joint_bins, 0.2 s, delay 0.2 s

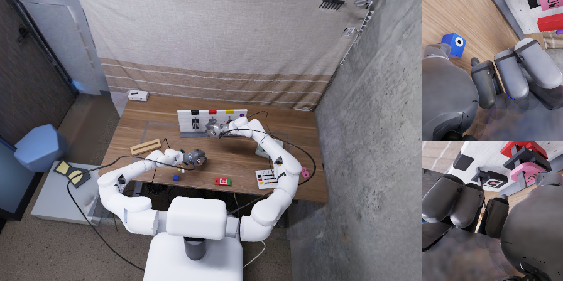R joints 16 -37 -73 -87 -113 40 -26, 660 -21 209, 70 7 -71, 10 -99 0, 52, tips -26 -133 239, -24 -191 239, -4 -138 138, 19 -142 130, 32 -145 124. L joints 13 56 69 -109 106 -27 9, 533 63 59, 73 5 -68, 9 -100 2, 40, tips -51 143 230, -49 190 231, -18 138 131, 4 142 127, 23 145 123. Camera -184 -41 1394, 54 2 -84, 7 -100 2

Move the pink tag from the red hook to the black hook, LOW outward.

127 134 127 140 122 123 122 146 128 128 128 128 128 128 128 128 128 128 128 128 128 128 128 128 128 128 128 128 128 128 117 128 128 128 128 129 128 128 128 128 128 128 128 128 128 128
